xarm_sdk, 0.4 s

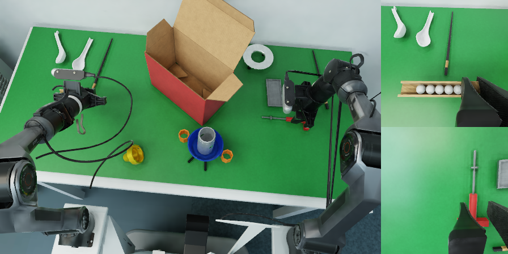R 357 -301 66, -4 16 -99, 100 -3 -5, 34. L 377 332 95, 70 -2 -71, -3 -100 -1, 14. Camera -30 1 861, 38 2 -93, 7 -100 0
right.set_servo_cartesian([356.9, -300.9, 66.2, -177.1, -8.9, 88.0])
right.set_gripper_position(293)
left.set_servo_cartesian([377.0, 331.7, 95.1, -179.4, -44.8, -2.1])
left.set_gripper_position(117)

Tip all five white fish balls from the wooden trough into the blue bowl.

right.set_servo_cartesian([371.1, -296.6, 69.1, -178.7, -9.1, 79.7])
right.set_gripper_position(410)
left.set_servo_cartesian([360.0, 287.8, 111.7, -175.9, -45.9, -8.9])
left.set_gripper_position(0)
